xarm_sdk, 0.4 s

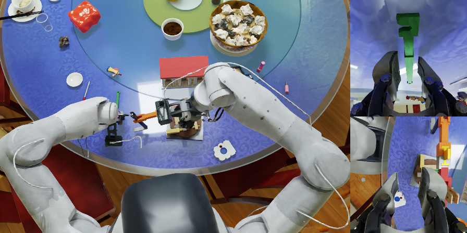R 369 -16 280, -11 49 -86, 98 19 -1, 31. L 479 251 12, 26 3 -96, -1 100 2, 26. Camera 58 -22 1139, 36 1 -93, 1 -100 -1
right.set_servo_cartesian([369.5, -15.9, 279.8, -179.1, -30.2, 100.4])
right.set_gripper_position(206)
left.set_servo_cartesian([479.0, 250.6, 12.4, 178.7, 15.1, -179.6])
left.set_gripper_position(176)

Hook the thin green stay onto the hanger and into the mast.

right.set_servo_cartesian([369.5, -15.9, 279.6, -179.1, -30.2, 100.5])
right.set_gripper_position(214)
left.set_servo_cartesian([473.2, 250.0, 32.6, 178.7, 15.1, -179.5])
left.set_gripper_position(184)
